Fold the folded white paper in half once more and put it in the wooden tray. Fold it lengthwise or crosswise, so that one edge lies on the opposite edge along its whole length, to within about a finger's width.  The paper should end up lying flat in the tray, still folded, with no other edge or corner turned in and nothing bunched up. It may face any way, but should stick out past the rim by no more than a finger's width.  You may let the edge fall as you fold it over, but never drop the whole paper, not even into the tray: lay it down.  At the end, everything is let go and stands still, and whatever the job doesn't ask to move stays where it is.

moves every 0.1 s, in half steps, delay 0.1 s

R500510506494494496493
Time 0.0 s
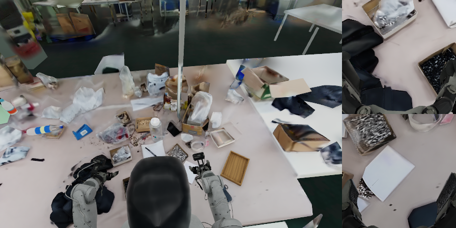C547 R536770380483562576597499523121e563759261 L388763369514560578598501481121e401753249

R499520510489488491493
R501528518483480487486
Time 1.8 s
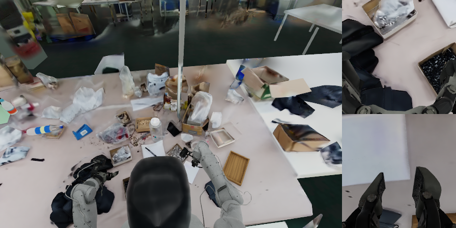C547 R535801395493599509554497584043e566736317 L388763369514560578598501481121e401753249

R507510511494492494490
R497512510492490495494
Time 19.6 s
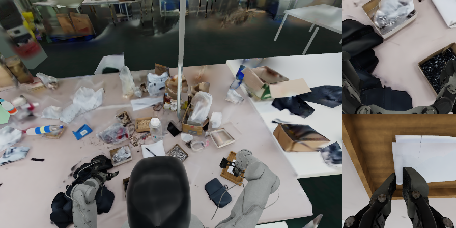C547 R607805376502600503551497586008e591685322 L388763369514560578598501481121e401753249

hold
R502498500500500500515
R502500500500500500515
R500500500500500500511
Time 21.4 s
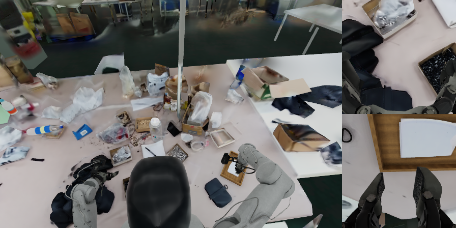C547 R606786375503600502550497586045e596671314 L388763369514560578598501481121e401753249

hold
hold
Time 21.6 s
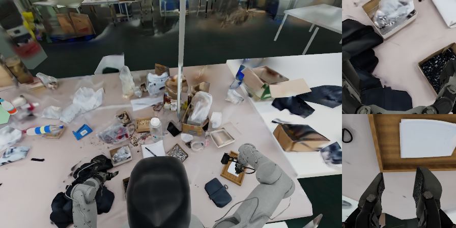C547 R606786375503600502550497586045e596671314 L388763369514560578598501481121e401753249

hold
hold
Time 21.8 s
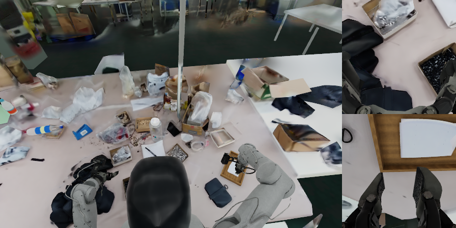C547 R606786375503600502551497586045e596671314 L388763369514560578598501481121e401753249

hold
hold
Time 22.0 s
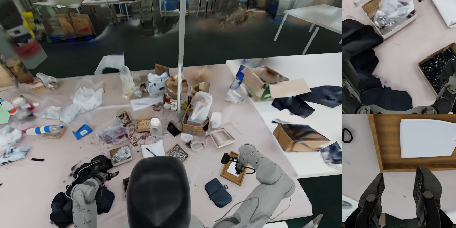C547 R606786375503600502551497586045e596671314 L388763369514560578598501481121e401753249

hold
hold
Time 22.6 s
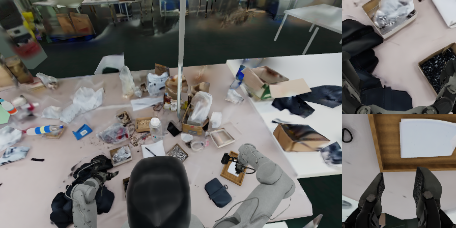C547 R606786375503600502551497586045e596671314 L388763369514560578598501481121e401753249

done
